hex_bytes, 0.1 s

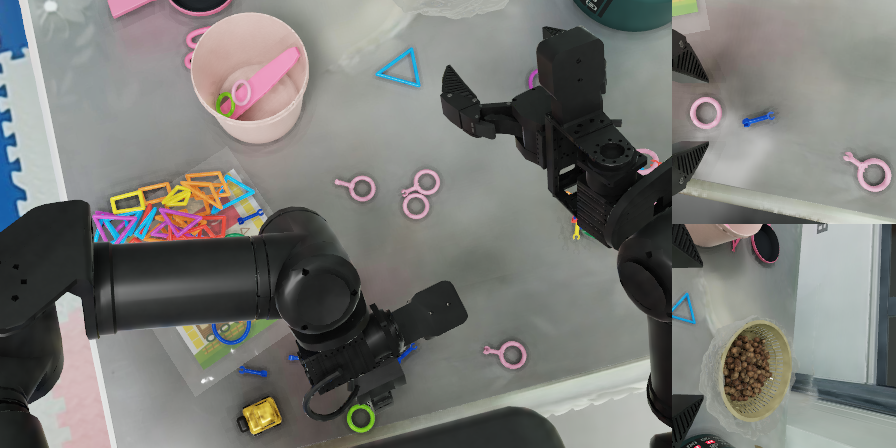R 167 884 384, -32 58 75, 92 1 39, 108. L 32 1074 54, 0 100 0, 42 0 -91, 55. Camera 1110, 0 98 21, 100 0 0

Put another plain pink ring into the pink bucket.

8008008008008008000008008008008008008007B2
